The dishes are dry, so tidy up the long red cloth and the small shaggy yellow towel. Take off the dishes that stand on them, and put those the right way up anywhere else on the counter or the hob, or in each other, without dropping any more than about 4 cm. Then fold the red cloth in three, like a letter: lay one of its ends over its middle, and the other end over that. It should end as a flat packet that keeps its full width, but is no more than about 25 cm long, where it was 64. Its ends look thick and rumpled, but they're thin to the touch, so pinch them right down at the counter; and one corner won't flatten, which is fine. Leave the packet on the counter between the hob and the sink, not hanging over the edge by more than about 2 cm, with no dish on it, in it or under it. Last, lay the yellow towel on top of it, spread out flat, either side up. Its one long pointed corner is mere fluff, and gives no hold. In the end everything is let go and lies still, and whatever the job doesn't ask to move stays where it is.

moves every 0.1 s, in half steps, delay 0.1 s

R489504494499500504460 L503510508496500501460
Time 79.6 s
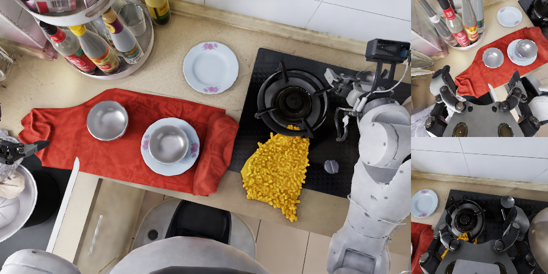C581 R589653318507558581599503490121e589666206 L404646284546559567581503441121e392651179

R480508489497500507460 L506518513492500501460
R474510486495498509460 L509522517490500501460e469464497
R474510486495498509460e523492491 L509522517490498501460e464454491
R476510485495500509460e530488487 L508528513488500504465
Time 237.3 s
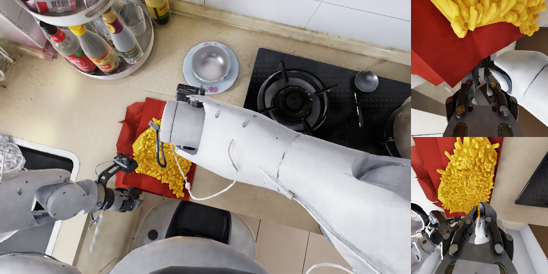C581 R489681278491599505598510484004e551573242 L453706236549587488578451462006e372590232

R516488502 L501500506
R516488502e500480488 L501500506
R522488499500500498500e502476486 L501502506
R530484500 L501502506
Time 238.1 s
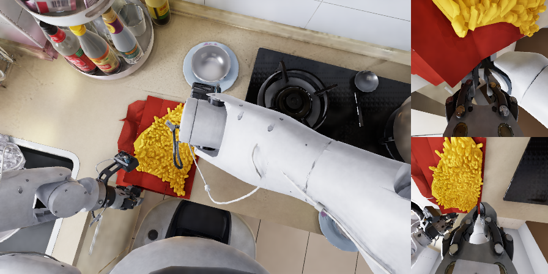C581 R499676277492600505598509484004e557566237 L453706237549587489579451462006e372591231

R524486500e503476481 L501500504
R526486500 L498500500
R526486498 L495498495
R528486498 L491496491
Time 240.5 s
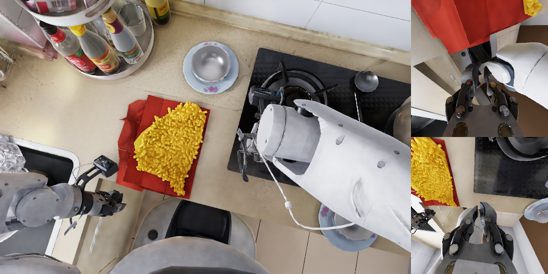C581 R531664271493600504598508484004e575552220 L442699233549587488578451462006e380572234

R528494496 L482490503
R525494494 L482490505
R527494494 L481488507
R527492494 L479488507
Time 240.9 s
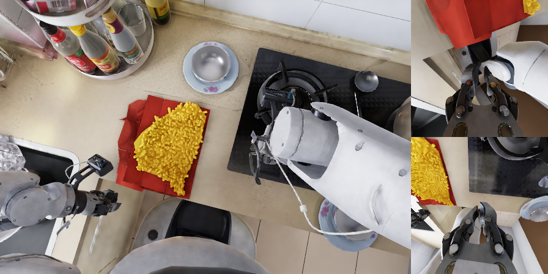C581 R537663270493600504598508484004e578551217 L438697234549586488578451462006e382567234

R527492494 L479488507
R527492494 L481488507
R528494496 L479488507
R528494496502500500500 L479488507
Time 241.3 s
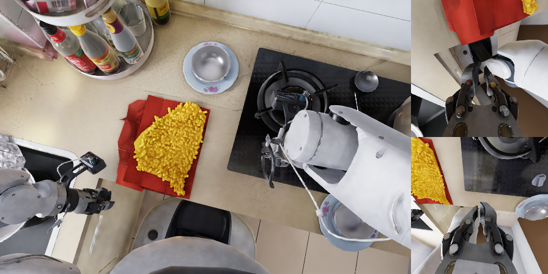C581 R542662268493600504598508484004e581550214 L435694235549586488578451462006e385563233

R525494494 L481488507
R525492494 L481486509
R527492494 L479486511
R527494494e526504482 L477486511
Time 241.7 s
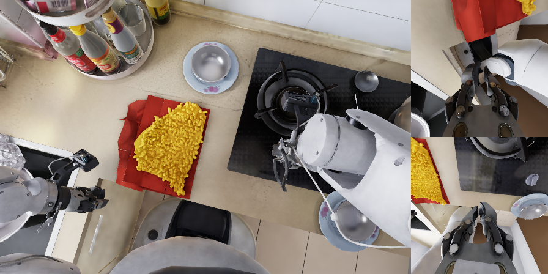C581 R548661267494600505599507485004e584550210 L431691237549586488578451462006e387560232

R527494494e526504484 L477486511
R527494494 L477486511
R527492494500502500500 L477486511
R527492494 L477486509
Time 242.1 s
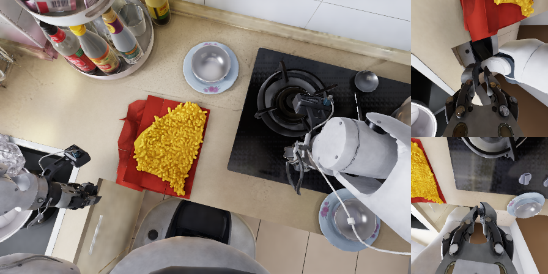C581 R554660265494600504598507484004e588550207 L427688239549586489578451462006e389556231

R526494496 L479486509
R514496498 L479486511
L478486515
L476486518
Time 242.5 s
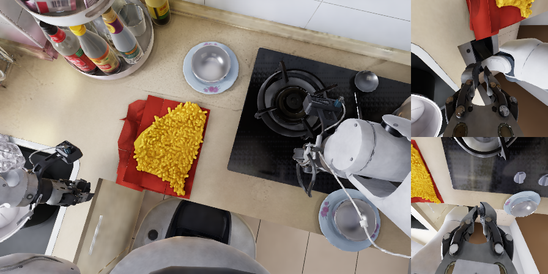C581 R558659265494600504598507483004e590550204 L424685242549586489578451462006e391554230

L478486517
L478486515
L478484515
L478484517500500502500
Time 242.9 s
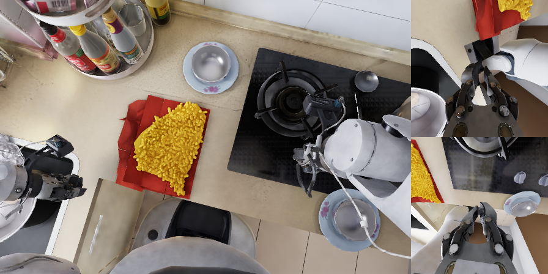C581 R558659265494600505598507484004e590550204 L419682245549586489578451462006e393552229

L484490513
L486490514498498502500
L485488518499498504500
L481488521
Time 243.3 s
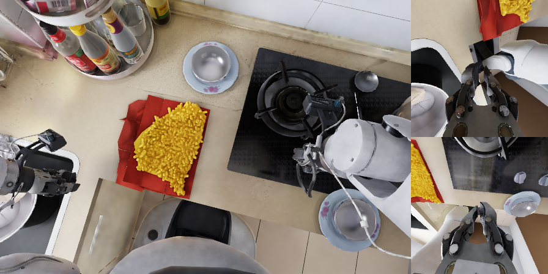C581 R558659265494600505598507484004e590550204 L416680248548587489580452464006e395551229

L483488519498498502500
L481488519498496502500
L481490519499498504500e496500488
L483490519e492500485
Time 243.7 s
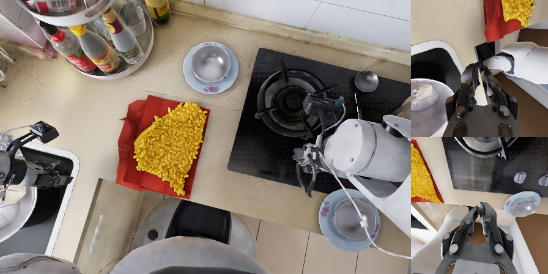C581 R558659265494600505598507484004e590550204 L413677252546588489581453465006e397550230

L489490520502498502500
L489490518
L488492514498498502500
L488492514
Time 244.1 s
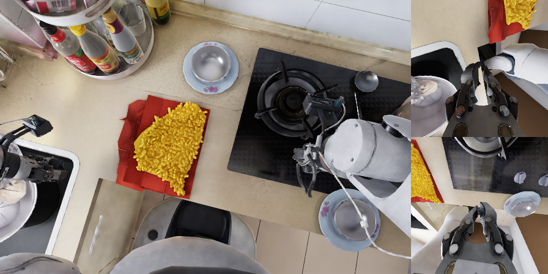C581 R558659265494600505598507484004e590550204 L410675256545589490582454466006e396550228

L490494512e488504486
L490494512498498502500e483506480
L494494515
L494494511
